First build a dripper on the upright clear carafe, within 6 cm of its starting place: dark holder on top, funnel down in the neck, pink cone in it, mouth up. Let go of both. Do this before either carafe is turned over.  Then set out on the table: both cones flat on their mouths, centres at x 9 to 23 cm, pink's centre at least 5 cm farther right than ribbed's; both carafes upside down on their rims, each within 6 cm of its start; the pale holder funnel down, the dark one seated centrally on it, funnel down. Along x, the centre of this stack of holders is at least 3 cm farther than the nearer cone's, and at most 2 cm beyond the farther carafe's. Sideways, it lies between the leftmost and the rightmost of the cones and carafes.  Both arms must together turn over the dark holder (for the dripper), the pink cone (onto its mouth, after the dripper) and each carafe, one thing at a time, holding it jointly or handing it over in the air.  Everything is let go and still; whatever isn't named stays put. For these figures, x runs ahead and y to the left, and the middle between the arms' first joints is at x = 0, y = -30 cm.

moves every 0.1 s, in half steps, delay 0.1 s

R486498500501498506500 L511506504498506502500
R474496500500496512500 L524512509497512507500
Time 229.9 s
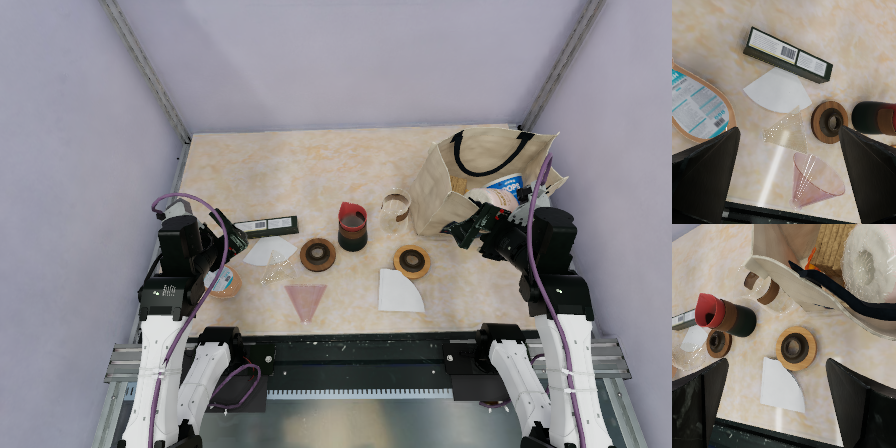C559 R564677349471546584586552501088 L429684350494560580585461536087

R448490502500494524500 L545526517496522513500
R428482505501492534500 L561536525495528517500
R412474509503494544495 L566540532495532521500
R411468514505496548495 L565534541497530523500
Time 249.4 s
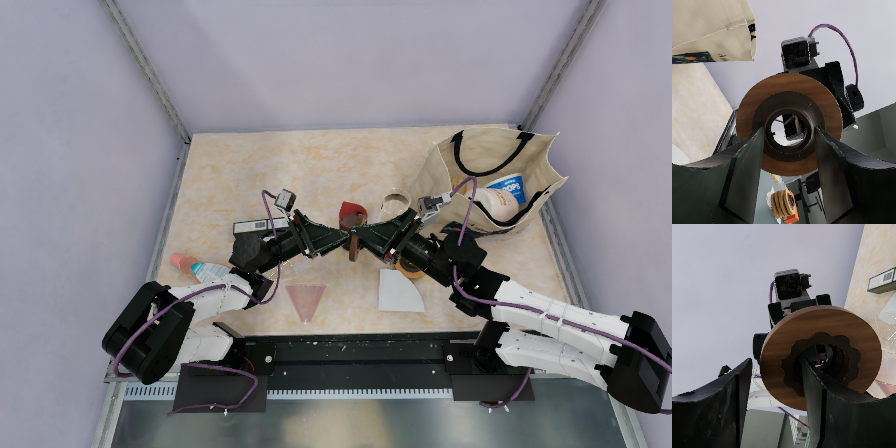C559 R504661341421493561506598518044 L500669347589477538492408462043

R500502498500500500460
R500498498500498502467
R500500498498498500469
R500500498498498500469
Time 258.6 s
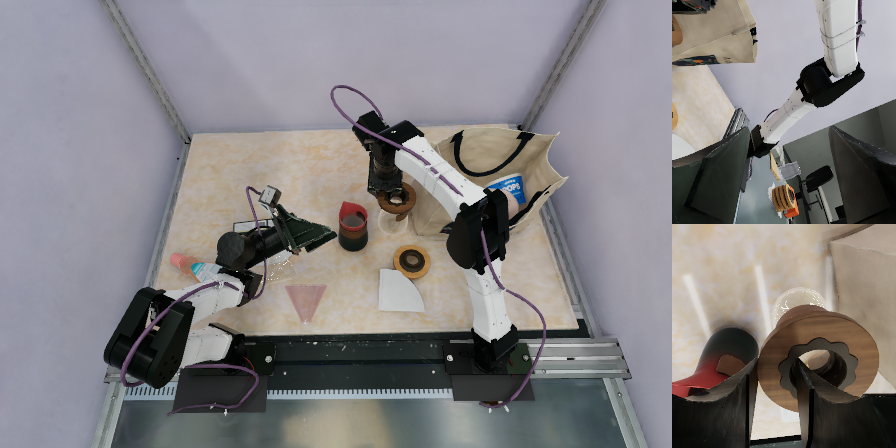C559 R523702391506594535599499486032 L492668349589476538492408462070

R500506500
R500506500
R498504500
R498504500
R498506500
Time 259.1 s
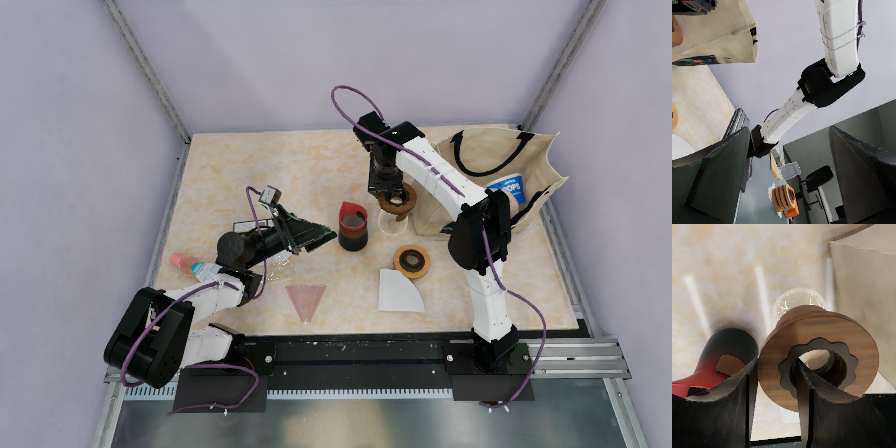C559 R523701391506593535599499486032 L492668349589476538492408462070

R498506500
R498506500
R498506500
R498506500
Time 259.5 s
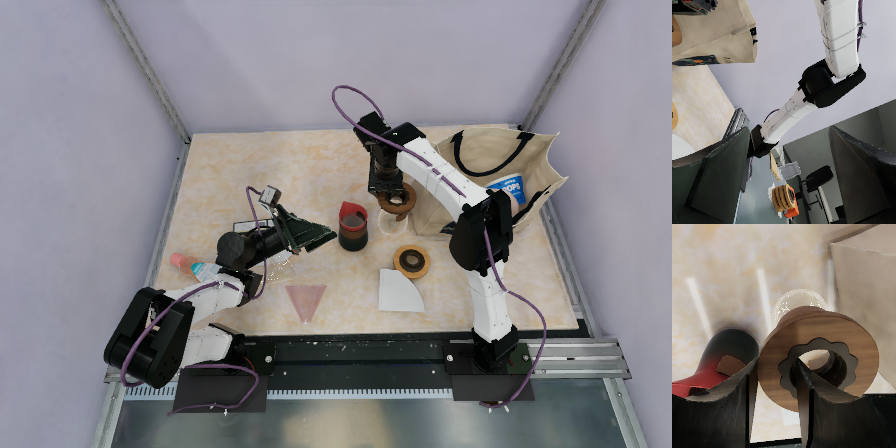C559 R523701392505593536599500486032 L492668349589476538492408462070

R498506498
R498504498
R498504498
R500504500
R500504500
R498504500
R498504498
R498504498
R500504500
R500504500
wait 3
R500502500500500498533 L491498505501498506500
R500502500500500498533 L481496509504496512500
R500500500500500498531 L460490518507492521500
R504492501 L445480523515488530500
R504476501 L436474528518488538500
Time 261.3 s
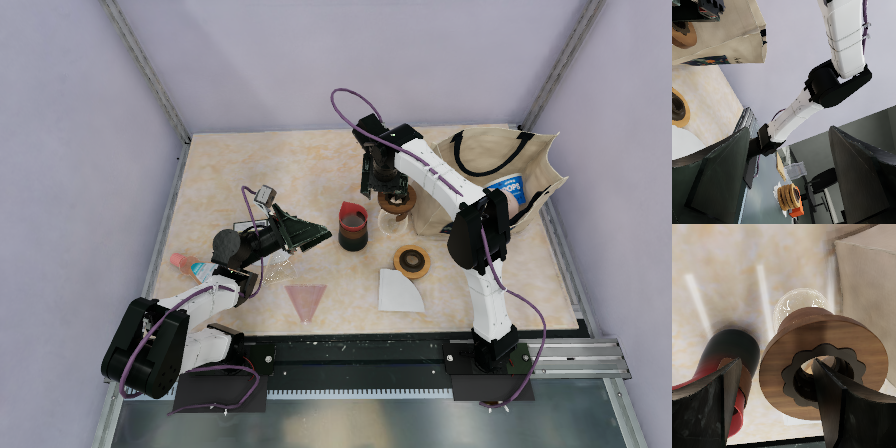C559 R522704391505594534599499486064 L488669351589481541499408461070

R504466501 L434478528517488542500
R504448501 L434492528511490545500
R506436499 L433502526505492548500
R505438491500496498500 L431504525505492548500
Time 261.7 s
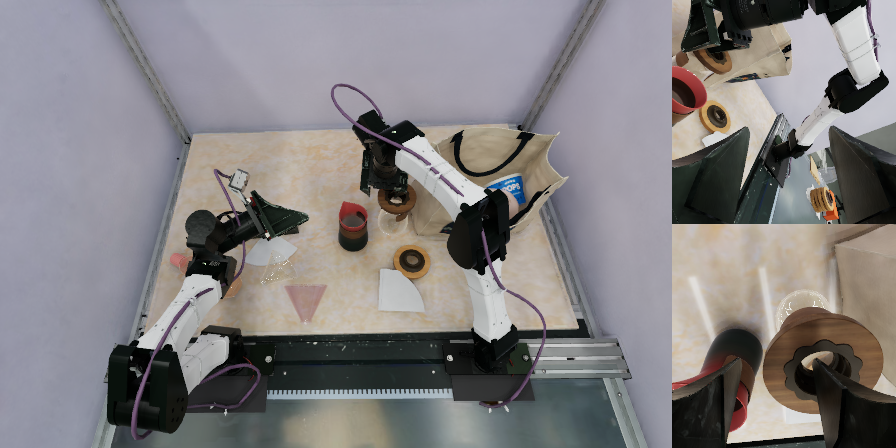C559 R522698393504593537599502486064 L475663358587494549523416451070

R505448481496492499500 L430500521507492547500
R501464467490482502500 L430500517509492547500
R494476460486472504500 L431500515509492545500
R483486454485460508500 L427502515509492547500
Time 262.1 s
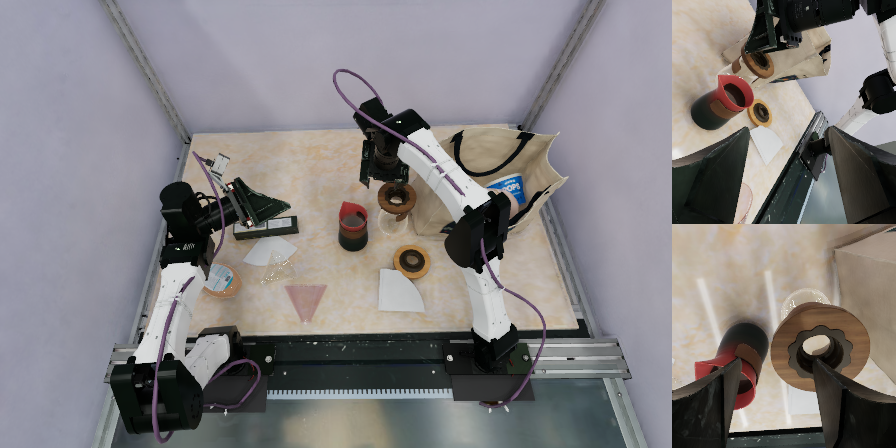C559 R521693392500593536599504489064 L464661363582510557545427448070

R476486449488454512500 L425502515509492547500
R471486446488448514500 L422498516512490549500
R469482442491446518500 L422494516514490549500
R461468443495442523500 L420492516514488550500
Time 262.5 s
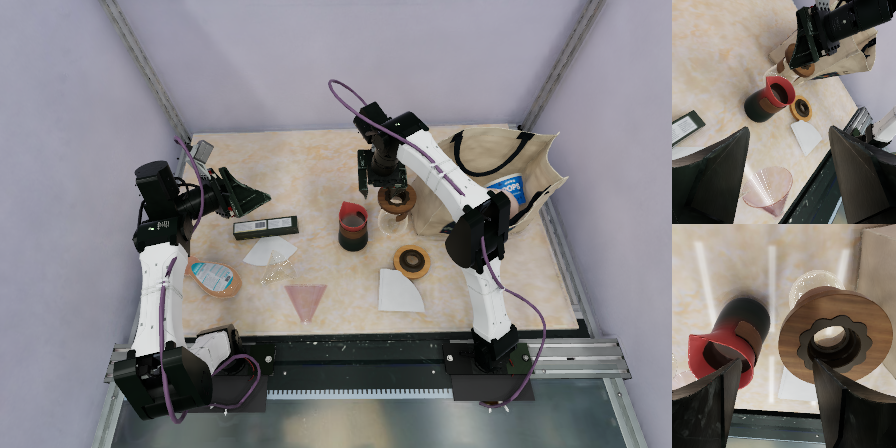C559 R518696386492596526600507504064 L453660368575523563562441448070

R457462444498440527500 L418492521514486552500
R455460442498438529500 L416490521514486552500
R454464440496438529500 L417490523516484550500
R454470436496438529500 L424490520513486545500
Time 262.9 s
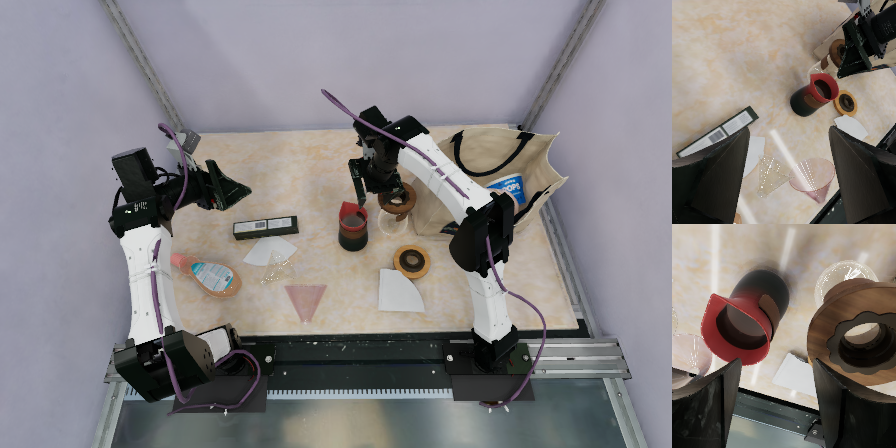C559 R513695379475596515594520529064 L439658373561535571579465449070

R455472430496436529500 L432490517512488539500
R452472424497436531490 L449488512509490531500
R449468421499436533490 L459488510508492525500
R449466419499436535487 L476488504504494516500
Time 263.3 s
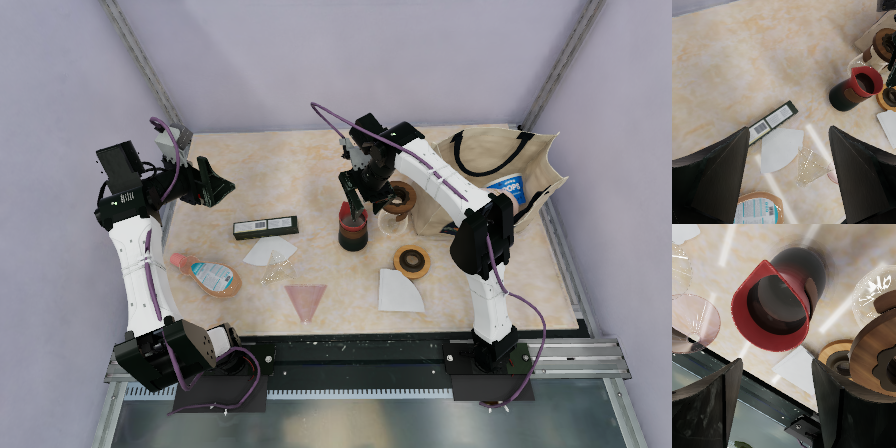C559 R507697370463593501581531550054 L431658376552541575585481452070

R449466417499438535493 L484486502503496510500
R449466417499438535489 L490486500503496506500
R451468417499438535493 L492484499
R451470418500438536491 L492484499
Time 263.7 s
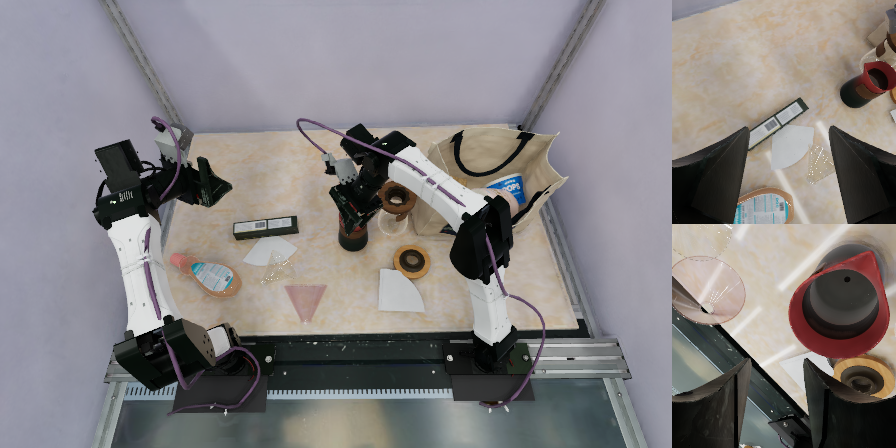C559 R500697360454588487562542567042 L430658376550542576586484452070

R453474420498438537495 L494484499
R456482426496438537495 L494486499
R457490430496438537500 L498492498
R458504436493440535500 L500496498
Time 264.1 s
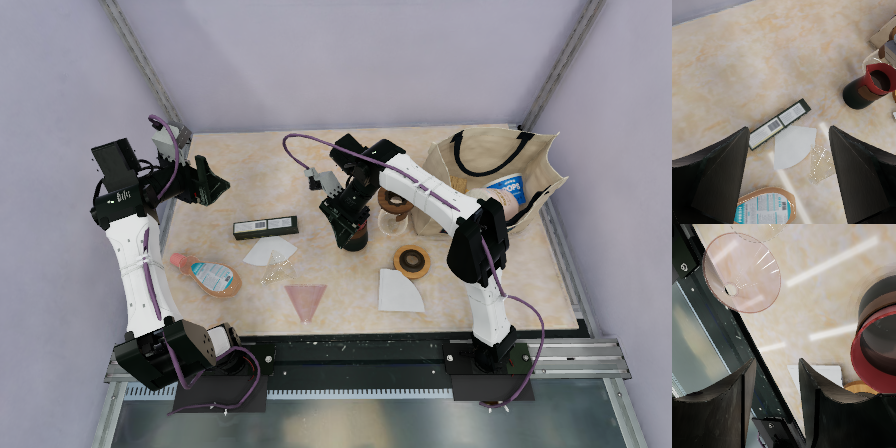C559 R495696353449582475540549578037 L429657376549542577587485453070

R460518437489440532500
R460530439486438530500
R461528441486440530500
R470506452490454528500
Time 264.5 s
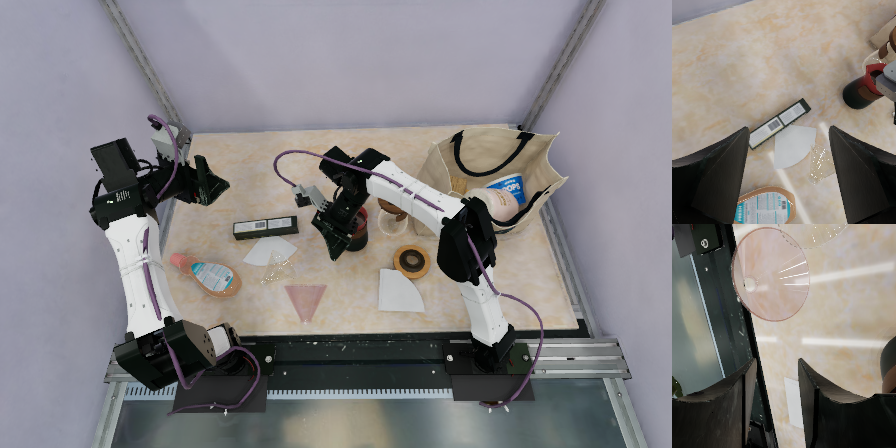C559 R489703346449574456510556582037 L429656376549542577587485453070

R473490454492458529500
R475482457492462529500
R474484460492462528500
R480490463491470522500
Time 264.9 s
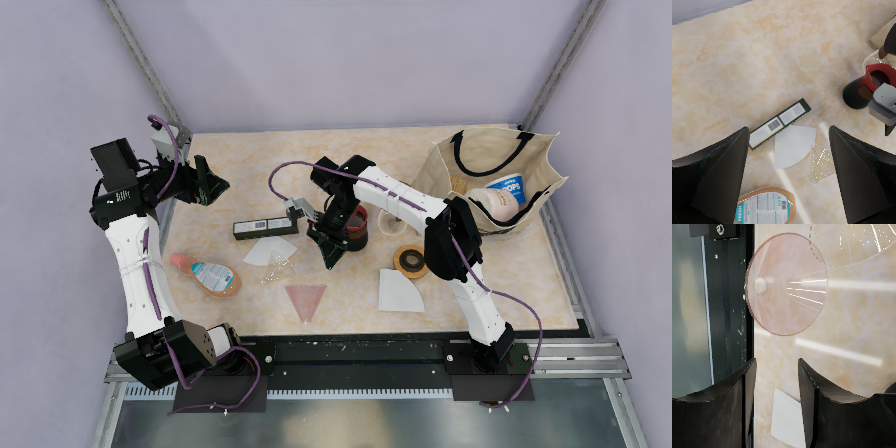C559 R485705343450569448493557582037 L429656376549542577587485453070

R486492462491474518500
R490486463490476516500
R489484465490476516500
R485486468490478516500
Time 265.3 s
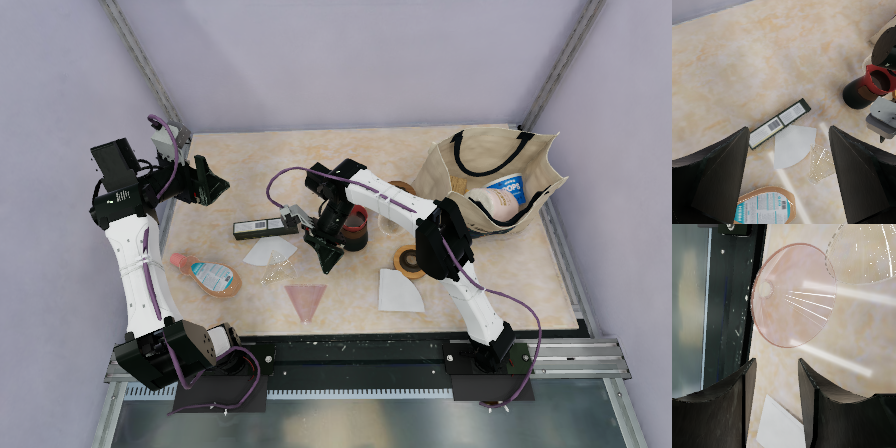C559 R483707341452566442482557580037 L429656376549542577587485453070

R489488465490478514500
R491486465488480514500
R491480469490484512500
R494478473490488512500
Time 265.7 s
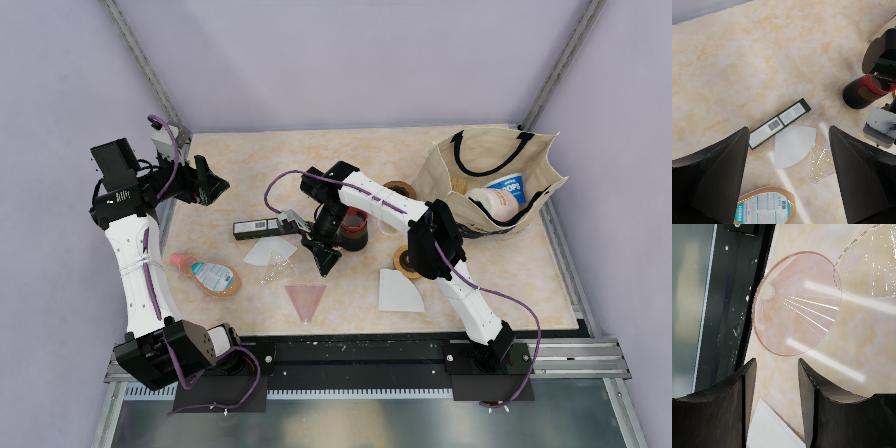C559 R482709340454564438474557578037 L429656376549542577587485453070

R496476474491492509500
R498474476491492507500
R499476478491494507500
R499476478491494507500
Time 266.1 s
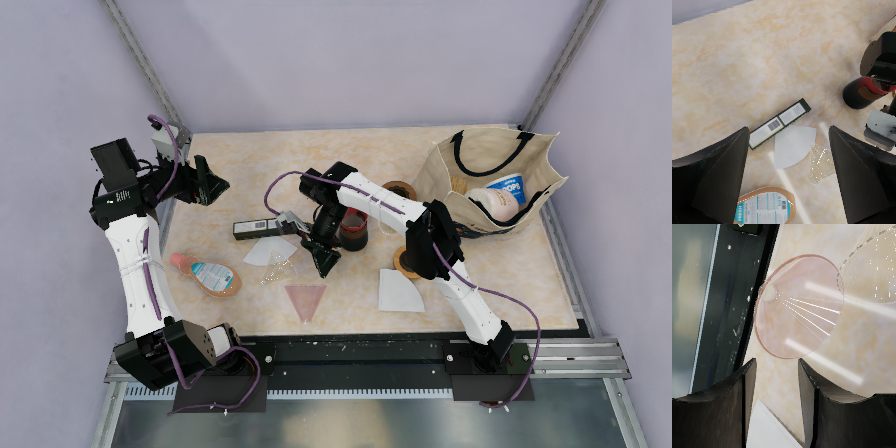C559 R481708339455563436471557577037 L429656376549542577587485453070

R497480480493496505500
R498484486495496505500
R499488492
R500492498
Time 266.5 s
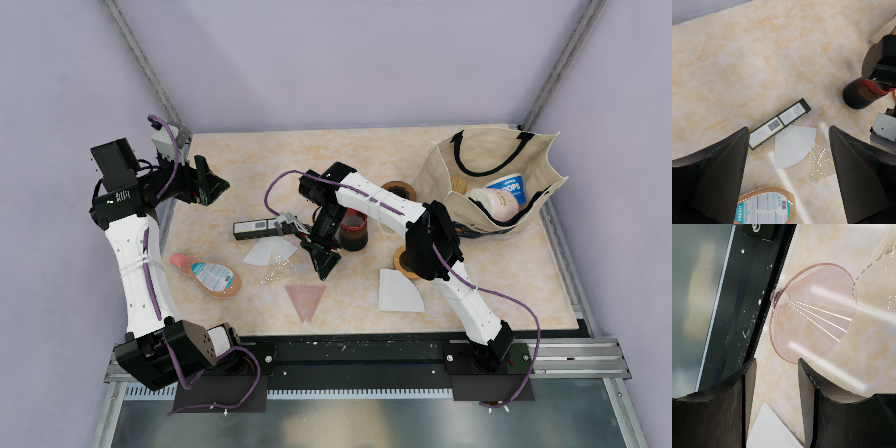C559 R481706336455559433467559574037 L429656376548542577587485453070

hold
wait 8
R498506498
R495510493
R491518481
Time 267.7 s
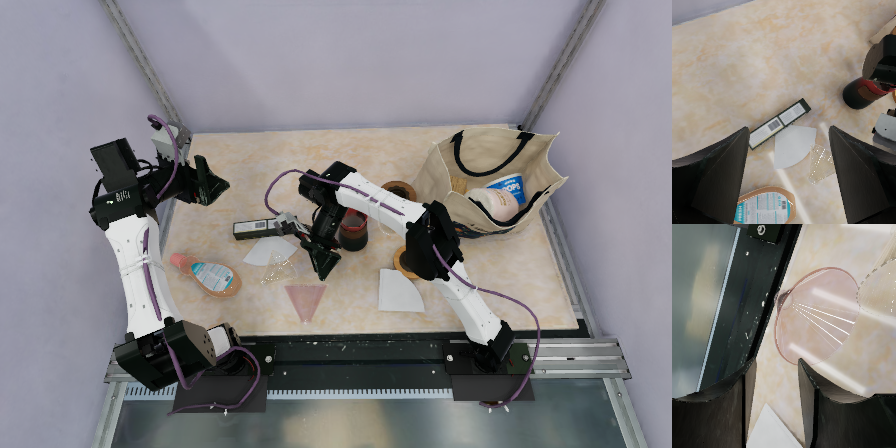C559 R481706336455559433467558574037 L429656376548542577587485453070

R487524470
R484524462
R476512463
R475502469505502505500
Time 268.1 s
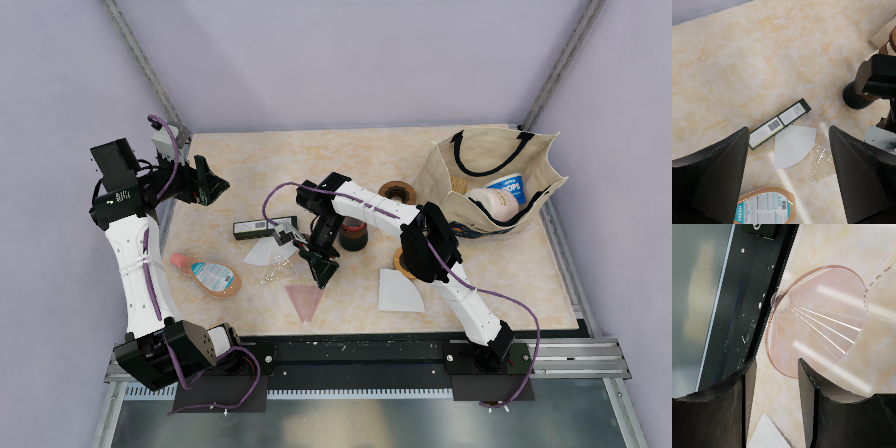C559 R480712332457559431468561572037 L429656376548542577587485453070

R476498477505504505500
R483496482505504503500
R486494486503504504500
R490490489
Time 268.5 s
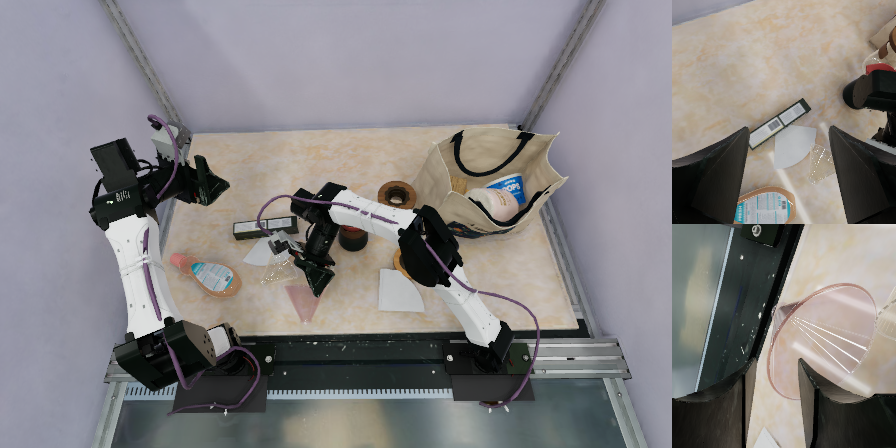C559 R477714329457559432468561573037 L429656376548542577587485453070

R495486493
R497484492503502504494
R499484492503502504494
R501484492
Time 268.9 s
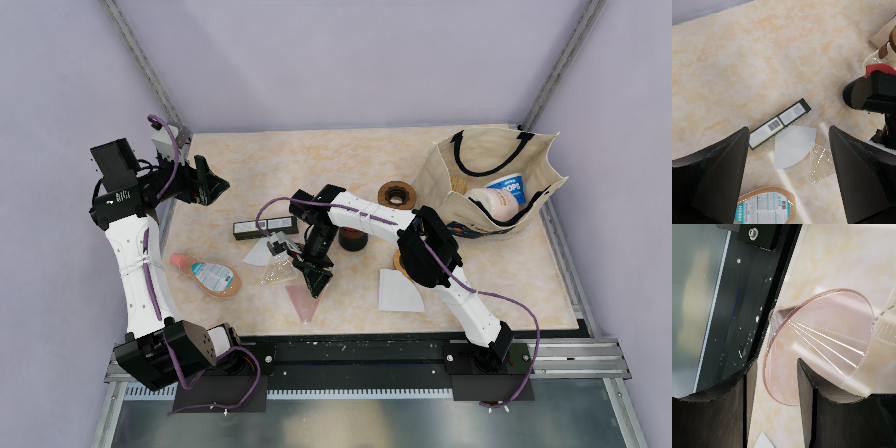C559 R476715328456559432468560573033 L429656376548542577587485453070

R501482492
R499484494
R497490496
R500498498500500500495
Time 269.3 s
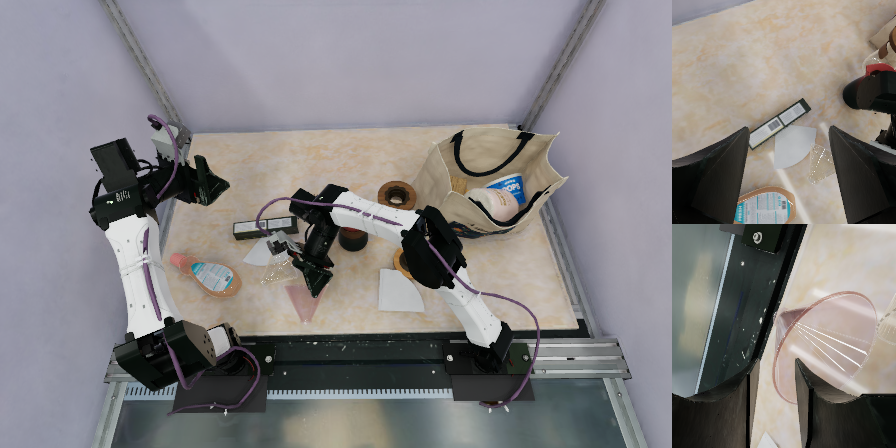C559 R476713328455559433468559574031 L429656376548542577587485453070

R502506500500500498495
R502506500
R502506500
R502506500
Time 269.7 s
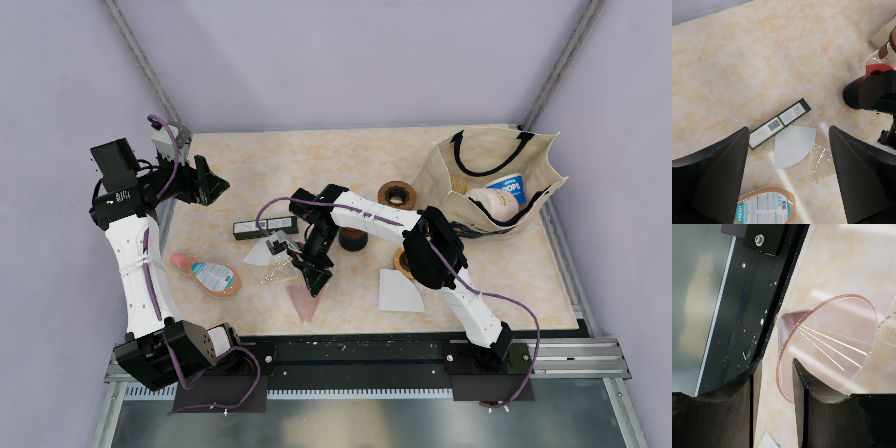C559 R476712327454559433468559574027 L429656376548542577587485453070

R502506500
R502506500500500498495
R500504500500500498495
hold
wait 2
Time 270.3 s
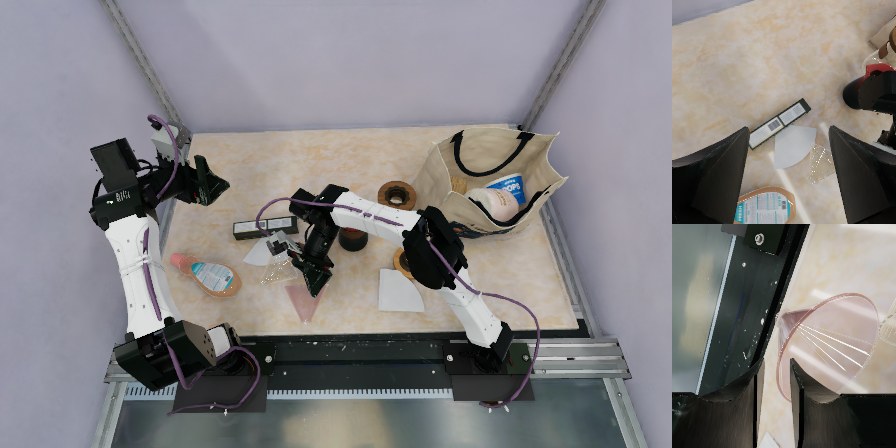C559 R476712327454559433468559574022 L429656376548542577587485453070

hold
R500502502500500500494
R500502502500498500494
hold
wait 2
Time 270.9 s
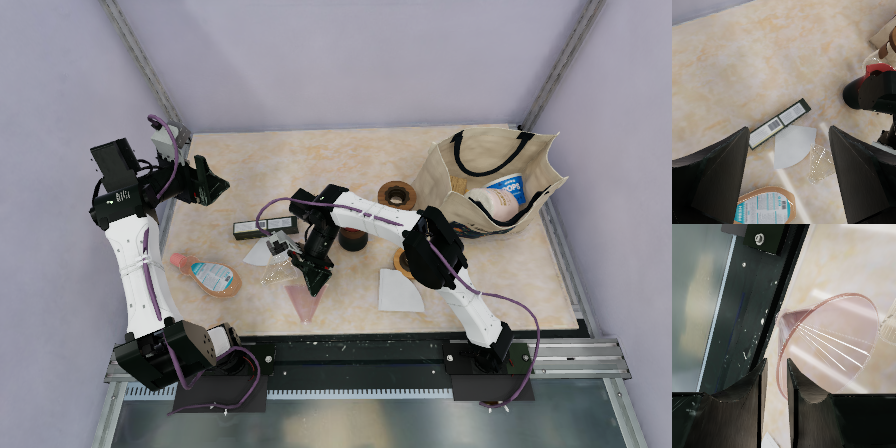C559 R476712327455559433468559574016 L429656376548542577587485453070

R498502502
R498504502500500500483
R498506502500500500483
R500506502500500500491
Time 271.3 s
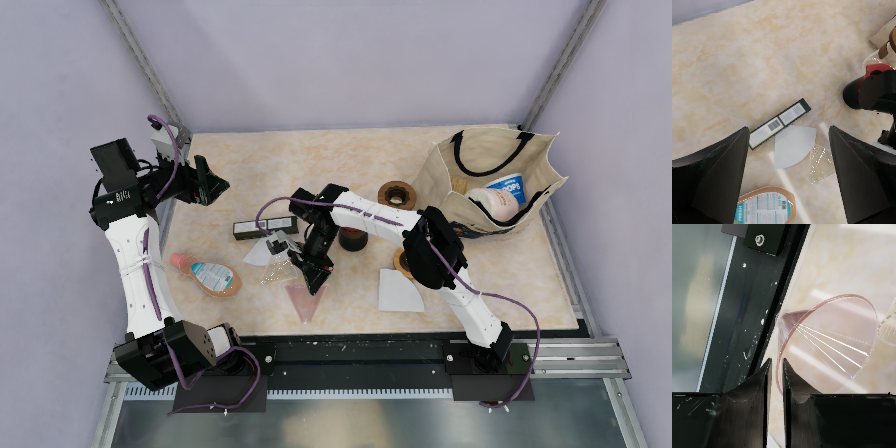C559 R476712327454559433468559574005 L429656376548542577587485453070

R500504502
R500504502
R500504502
R495496497
R493488495
R490472485
R484456476502500500496
